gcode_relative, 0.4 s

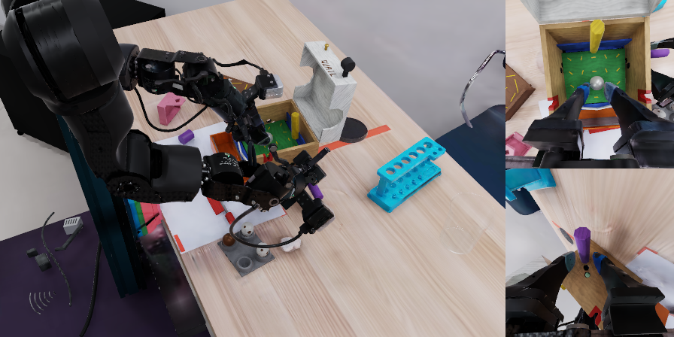R 356 -94 49, 65 42 -63, -72 7 -69, 29. L 313 10 84, 56 -13 -82, -20 -98 1, 23. Camera -18 -644 771, 29 62 -73, 91 -43 0

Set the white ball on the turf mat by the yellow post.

T1 G91 G1 X0.0 Y0.0 Z0.0 A0.0 B0.0 C0.0 S29.7
T2 G91 G1 X25.2 Y-1.9 Z-0.1 A0.0 B1.8 C2.4 S12.7
